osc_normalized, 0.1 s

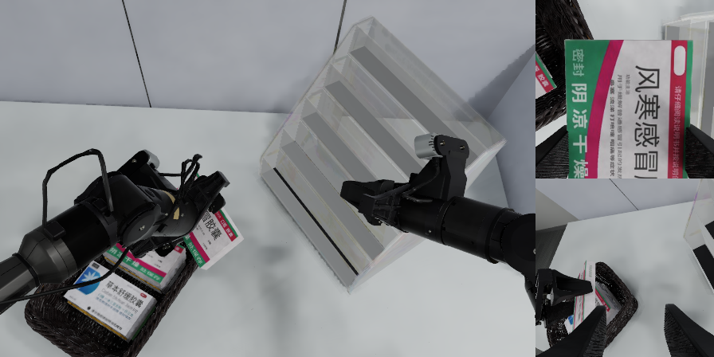R 286 -149 346, 56 63 -54, 29 -76 -58, 40. L 299 73 229, 39 -27 -88, 50 -74 44, 70. Camera -20 -7 897, 50 -3 -86, 1 -100 4

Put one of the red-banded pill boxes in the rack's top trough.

[-0.033, 0.041, -0.022, 0.060, 0.039, -0.023, 0.21, 0.028, -0.062, 0.031, -0.034, -0.027, -0.045, -0.37]
